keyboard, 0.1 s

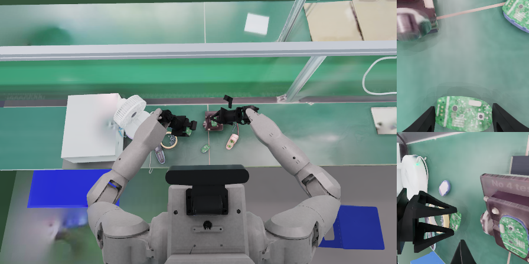R 61 1218 469, -77 62 16, 64 77 4, 0. L -64 1295 426, 50 86 -6, -19 4 -98, 50. Camera 1337, -1 95 31, 100 1 0

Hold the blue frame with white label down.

R> a2 s1 L> a6 r1 s2 q4 x7
